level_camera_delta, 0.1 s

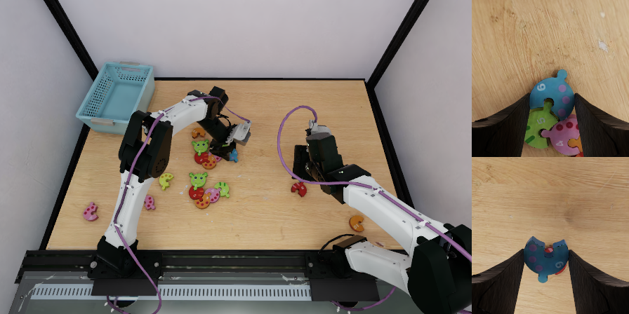R 211 751 395, -7 72 69, 100 8 2, 49. L -13 820 494, 61 75 -27, -40 0 -92, 50. Camera 849, 0 86 50, 100 0 0

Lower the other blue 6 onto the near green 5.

R457498487507483500487 L500500500500500500488
